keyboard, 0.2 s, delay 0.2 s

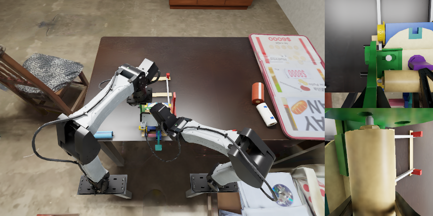R -9 723 398, -27 66 70, 0 -73 69, 36. L -86 644 416, -3 97 25, 100 2 2, 8. Camera 843, 1 86 51, 100 -2 0

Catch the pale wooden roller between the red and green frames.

R> d1 w1 x36 L> x8
